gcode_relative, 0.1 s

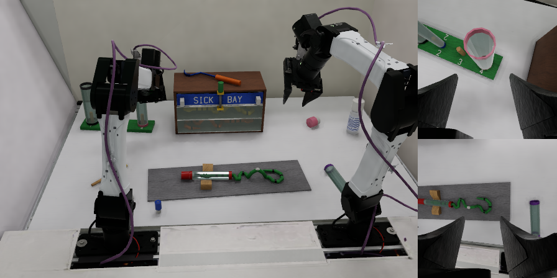R 300 -182 247, 54 15 -83, -1 -98 -19, 53. L 527 272 135, 81 24 -53, 27 -96 -2, 77. Camera -765 120 822, 83 -5 -55, -5 -100 0

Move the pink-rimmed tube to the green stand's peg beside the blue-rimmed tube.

T1 G91 G1 X0.0 Y0.0 Z0.0 A0.0 B0.0 C0.0 S54.2
T2 G91 G1 X5.4 Y2.4 Z-10.0 A0.1 B0.2 C0.0 S77.4
